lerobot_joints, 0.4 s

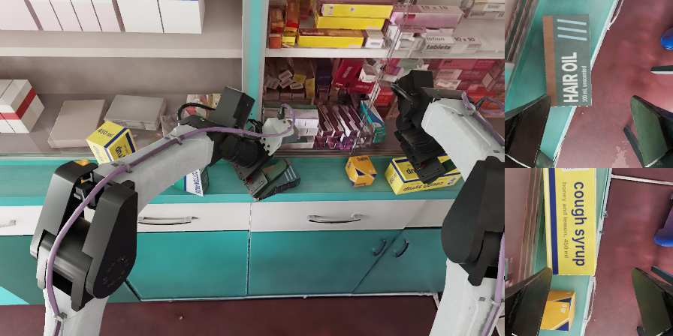R joints -6 122 107 -55 41 68, 465 -409 1025, 18 -68 -71, -98 -17 -9, 87. L joints -28 125 103 -30 27 30, 447 -39 1000, 27 -66 -70, -93 -38 0, 87. Camera -8 14 1591, 63 -4 -78, -2 -100 3
{"right_j1.pos": -6.2, "right_j2.pos": 122.3, "right_j3.pos": 107.3, "right_j4.pos": -55.1, "right_j5.pos": 40.6, "right_j6.pos": 68.1, "right_grip.pos": 100, "left_j1.pos": -28.0, "left_j2.pos": 124.8, "left_j3.pos": 102.7, "left_j4.pos": -30.0, "left_j5.pos": 26.7, "left_j6.pos": 30.4, "left_grip.pos": 100}

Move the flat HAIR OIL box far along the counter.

{"right_j1.pos": -7.1, "right_j2.pos": 128.1, "right_j3.pos": 111.7, "right_j4.pos": -50.6, "right_j5.pos": 39.6, "right_j6.pos": 66.4, "right_grip.pos": 100, "left_j1.pos": -27.7, "left_j2.pos": 130.5, "left_j3.pos": 108.5, "left_j4.pos": -30.1, "left_j5.pos": 25.9, "left_j6.pos": 30.0, "left_grip.pos": 100}
